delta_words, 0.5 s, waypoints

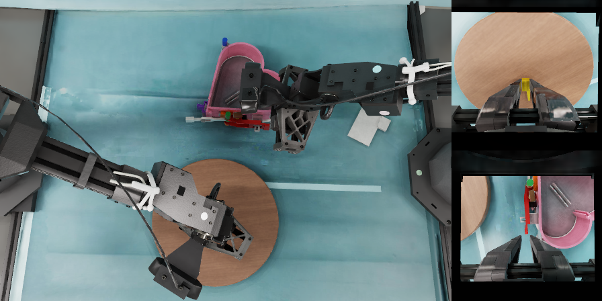R 124 736 270, -27 96 6, 10 -4 99, 14. L 1 773 66, 0 100 1, -86 -1 51, 12. Camera 815, 4 96 27, 100 -4 0

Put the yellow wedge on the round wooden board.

R right 0 tipaway 0 close 1 L up 4 near 4 tipright 1 close 12
